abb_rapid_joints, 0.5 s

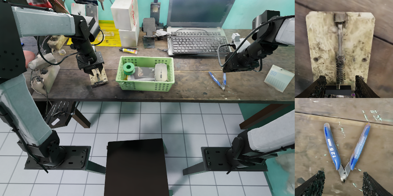R joints -10 91 63 -44 -5 -15, 342 -355 95, 32 3 -95, 10 -100 0, 45. L joints -13 112 79 -53 -3 -35, 366 236 43, 7 3 -100, 36 -93 0, 34. Camera -79 -7 551, 52 1 -86, 1 -100 0
T_ROB_R: MoveAbsJ [-10.2,91.0,63.5,-44.4,-5.3,-15.4], vmax, fine, tool0;
T_ROB_R: g_MoveTo 44.8;
T_ROB_L: MoveAbsJ [-12.7,111.8,79.4,-53.5,-2.7,-34.5], vmax, fine, tool0;
T_ROB_L: g_MoveTo 34.0;

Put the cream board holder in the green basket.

T_ROB_R: g_MoveTo 44.7;
T_ROB_L: MoveAbsJ [-12.4,114.5,77.4,-48.8,-3.2,-34.1], vmax, fine, tool0;
T_ROB_L: g_MoveTo 33.6;
